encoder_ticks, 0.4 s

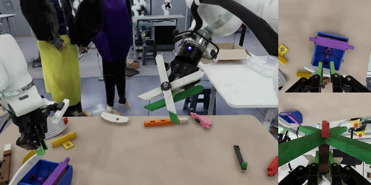R joints 40 24 -35 -76 51 64 40, 483 -99 288, -57 49 -66, -51 -84 -19, 21. L joints -42 -32 24 -148 11 124 63, 382 283 153, 4 -10 -99, -100 -3 -4, 17. Camera -90 -28 567, 90 3 -44, 3 -100 -2
2500,2324,1653,1181,2627,2775,2507,21,1568,1684,2325,363,2176,3453,2769,17

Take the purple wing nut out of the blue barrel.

2500,2324,1653,1181,2627,2775,2507,0,1561,1736,2358,327,2220,3509,2866,17
